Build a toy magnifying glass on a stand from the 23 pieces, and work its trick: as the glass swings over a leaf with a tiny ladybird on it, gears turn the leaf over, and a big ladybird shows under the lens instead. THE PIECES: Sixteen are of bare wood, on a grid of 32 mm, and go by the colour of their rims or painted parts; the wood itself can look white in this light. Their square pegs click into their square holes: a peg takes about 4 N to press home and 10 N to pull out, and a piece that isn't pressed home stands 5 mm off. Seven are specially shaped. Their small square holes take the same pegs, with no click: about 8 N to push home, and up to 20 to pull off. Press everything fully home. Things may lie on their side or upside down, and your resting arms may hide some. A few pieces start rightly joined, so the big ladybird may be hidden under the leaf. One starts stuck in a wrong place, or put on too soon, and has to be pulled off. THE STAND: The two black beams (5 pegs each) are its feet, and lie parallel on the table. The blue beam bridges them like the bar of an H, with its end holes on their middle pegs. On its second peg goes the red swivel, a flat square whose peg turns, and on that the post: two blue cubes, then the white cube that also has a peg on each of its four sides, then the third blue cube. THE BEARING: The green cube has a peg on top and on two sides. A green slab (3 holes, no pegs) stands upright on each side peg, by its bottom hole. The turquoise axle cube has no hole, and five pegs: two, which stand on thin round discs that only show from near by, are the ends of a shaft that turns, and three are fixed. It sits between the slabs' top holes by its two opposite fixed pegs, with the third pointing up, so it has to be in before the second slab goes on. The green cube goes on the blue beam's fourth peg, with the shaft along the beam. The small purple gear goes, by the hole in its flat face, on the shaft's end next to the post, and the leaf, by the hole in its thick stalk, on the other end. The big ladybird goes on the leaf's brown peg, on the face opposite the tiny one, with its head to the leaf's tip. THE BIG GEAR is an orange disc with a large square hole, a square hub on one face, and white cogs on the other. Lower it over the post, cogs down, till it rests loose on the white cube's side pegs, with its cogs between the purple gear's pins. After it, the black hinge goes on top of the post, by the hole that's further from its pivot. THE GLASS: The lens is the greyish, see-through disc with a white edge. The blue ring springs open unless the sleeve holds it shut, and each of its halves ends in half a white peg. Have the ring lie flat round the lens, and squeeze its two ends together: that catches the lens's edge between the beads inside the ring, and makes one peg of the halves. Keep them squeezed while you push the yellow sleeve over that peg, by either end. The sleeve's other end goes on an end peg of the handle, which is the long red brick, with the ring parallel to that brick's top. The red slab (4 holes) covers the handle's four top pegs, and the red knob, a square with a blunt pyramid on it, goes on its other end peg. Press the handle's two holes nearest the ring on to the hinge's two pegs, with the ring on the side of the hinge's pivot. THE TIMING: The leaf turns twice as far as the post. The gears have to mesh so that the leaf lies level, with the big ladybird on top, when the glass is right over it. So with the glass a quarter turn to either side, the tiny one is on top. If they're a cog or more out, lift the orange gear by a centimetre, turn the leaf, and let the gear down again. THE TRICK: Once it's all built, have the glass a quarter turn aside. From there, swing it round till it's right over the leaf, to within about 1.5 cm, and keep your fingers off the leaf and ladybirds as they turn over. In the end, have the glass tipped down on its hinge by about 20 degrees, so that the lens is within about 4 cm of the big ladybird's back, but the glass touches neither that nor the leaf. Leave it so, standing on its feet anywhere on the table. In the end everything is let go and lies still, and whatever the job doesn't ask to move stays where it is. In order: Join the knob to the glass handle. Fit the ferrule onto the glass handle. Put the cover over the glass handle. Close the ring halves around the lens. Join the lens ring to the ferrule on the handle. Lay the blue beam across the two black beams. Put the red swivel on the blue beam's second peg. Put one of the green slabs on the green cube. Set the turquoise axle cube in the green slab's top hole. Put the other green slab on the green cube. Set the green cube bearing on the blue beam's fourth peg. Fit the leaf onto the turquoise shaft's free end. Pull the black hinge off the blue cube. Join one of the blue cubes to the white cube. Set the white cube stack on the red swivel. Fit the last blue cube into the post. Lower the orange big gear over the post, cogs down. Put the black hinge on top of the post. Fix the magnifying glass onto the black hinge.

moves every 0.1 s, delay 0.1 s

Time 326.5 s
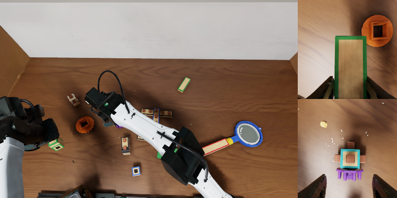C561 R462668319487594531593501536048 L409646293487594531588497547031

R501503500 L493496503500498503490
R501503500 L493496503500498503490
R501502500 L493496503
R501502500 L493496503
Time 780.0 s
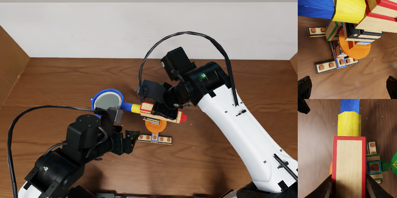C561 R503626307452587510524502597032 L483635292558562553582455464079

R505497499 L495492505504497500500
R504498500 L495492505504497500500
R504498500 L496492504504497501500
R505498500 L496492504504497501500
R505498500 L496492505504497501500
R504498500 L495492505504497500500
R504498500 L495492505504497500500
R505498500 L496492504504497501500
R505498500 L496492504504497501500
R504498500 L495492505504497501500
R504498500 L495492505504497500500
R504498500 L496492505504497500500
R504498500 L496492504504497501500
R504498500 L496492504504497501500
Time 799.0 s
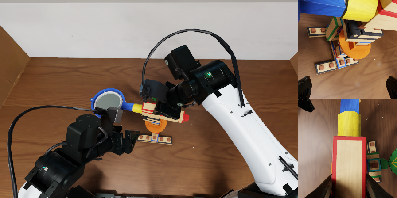C561 R504625307451587509523502597032 L483635292558562553582455464079

R500503503497504502490 L496492504504497501500
R497502501498502503490 L496492505504497501500
R496499497500500502490 L495492505504497501500
R496495492503498502490 L495492505504497501500
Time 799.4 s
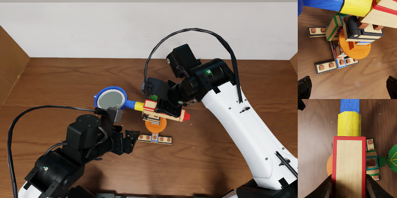C561 R505626309451587510525503597032 L483635292558562553582455464079

R497497492502498501490 L495492505504497500500
R499499492 L496492504504497500500
R499500491 L496492504504497501500
R500500491 L496492504504497501500
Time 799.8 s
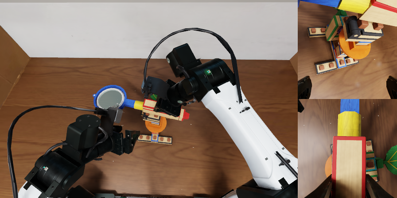C561 R505625310451586511525502597032 L483635292558562553582455464079

R500500491 L495492505504497500500
R500499491 L495492505504497500500
R500499491 L496492504504497501500
R500498491 L496492504504497501500
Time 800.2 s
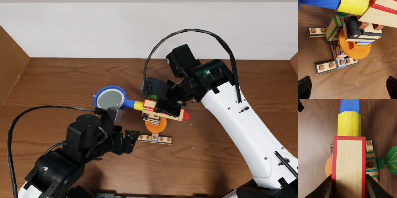C561 R505626310451586511525502597032 L483635292558562553582455464079

R500498491 L496492504504497501500
R500498491 L495492505504497501500
R500498491 L495492505504497500500
R500498491 L495492505504497500500
R500498491 L496492504504497501500
R500498491 L496492504504497501500
R500497493 L496492504504497501500
R500498496 L495492505504497501500
L495492505504497501500
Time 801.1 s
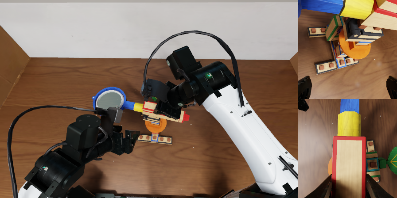C561 R505625308450586511524502597032 L483635292558562553582455464079

L496492505504497500500
L496492504504497500500
R499503498 L496492504504497501500
R498505498500499500490 L496492504504497501500
R498504498 L495492505504497501500
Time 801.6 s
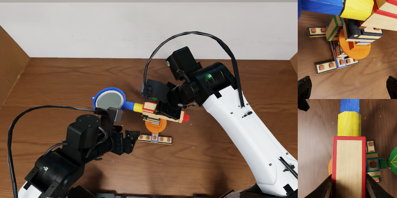C561 R505626307450586511524501597032 L483635292558562553582455464079

R499502498 L495492505504497500500
R500501499 L495492504504497500500
R500501499 L496492504504497501500
R500502500 L496492504504497501500
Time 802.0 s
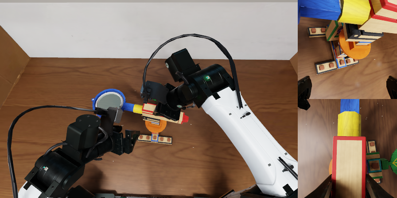C561 R504627307450586511523501597032 L483635292558562553582455464079

R500502500 L496492504504497501500
L495492504504497500500
L495492505504497500500
L496492504504497501500
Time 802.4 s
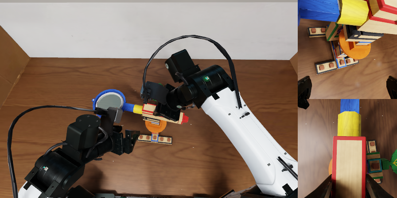C561 R504627307450586511523501597032 L483635292558562553582455464079

L496492504504497501500
L496492505504497501500
L495492505504497500500
L495492505504497500500
L496492504504497501500
L496492504504497501500
L496492504504497501500
L495492504504497500500
L495492505504497500500
L496492504504497501500
L496492504504497501500
L496492504504497501500
R500502500 L496492504504497500500
R500503500500500499490 L495492505504497500500
R506518495496501494490 L495492504504497500500
R513533491491502488490 L496492504504497501500
R520545487487503483490 L496492504504497501500
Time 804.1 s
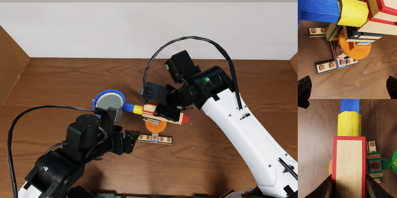C561 R504628307450586511523501597032 L483635292558562553582455464079

R526556485483503478490 L495492505504497501500
R531563483480503474490 L496492504504497500500
R537570479477504470490 L496492504504497500500
R536568481477504471490 L496492504504497501500
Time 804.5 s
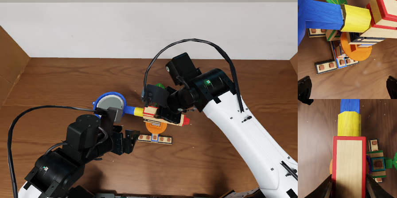C561 R505628305451586510522501598032 L483635292558562553582455464079

R535567482478505472490 L495492504504497501500
R522549492484505481490 L495492505504497500500
R509531501491505489490 L496492505504497500500
R501514507497504496490 L496492504504497501500
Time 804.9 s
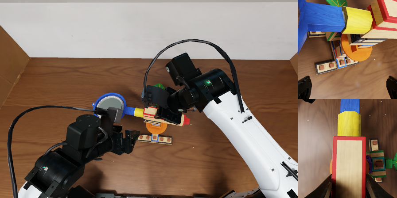C561 R505628305451586510520500598032 L483635292558562553582455464079

R494500510501503502490 L496492504504497501500
R495502508500503501490 L496492504504497500500
R499505504498503499490 L496492504504497500500
R499505503497503499490 L496492504504497501500
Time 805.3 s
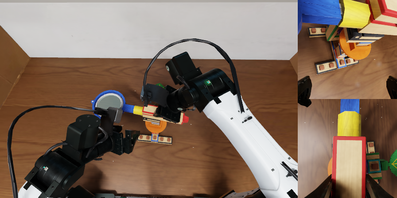C561 R504628306450586513521498598032 L483635292558562553582455464079

R499505502497503499490 L496492504504497501500
R499505502497503499490 L495492504504497501500
R499505502497502499490 L496492504504497500500
R499505502497502499490 L496492504504497500500
R499505502497502499490 L496492504504497501500
R499505502497502499490 L496492504504497501500
R499505502497502499490 L496492504504497501500
R499505502497502499490 L496492504504497500500
R499505502497502499490 L496492504504497500500
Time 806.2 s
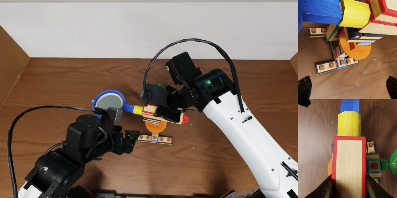C561 R504628306450586513522498598032 L483635292557562553582455464079

R499505502497502499490 L496492504504498500500
R499504502 L496492504504498500500
R499504502 L497492503504498500500
R499504501 L497492503504498500500
